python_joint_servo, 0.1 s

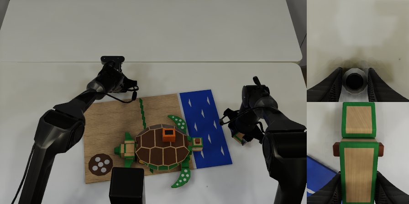R joints 5 115 -75 0 57 48, 367 -271 54, 0 0 -100, -69 -73 0, 30. L joints -21 142 -116 20 41 -36, 569 141 22, 50 3 -86, 6 -100 0, 27. Camera -239 -34 1082, 58 3 -82, 6 -100 0
right.servo_j([0.080, 2.002, -1.314, 0.007, 0.996, 0.837])
right.gripper.move(0.030)
left.servo_j([-0.375, 2.483, -2.028, 0.341, 0.721, -0.633])
left.gripper.move(0.027)

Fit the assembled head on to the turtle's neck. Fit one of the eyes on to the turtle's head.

right.servo_j([0.083, 1.963, -1.344, 0.016, 1.058, 0.828])
right.gripper.move(0.000)
left.servo_j([-0.378, 2.445, -2.049, 0.304, 0.772, -0.596])
left.gripper.move(0.000)
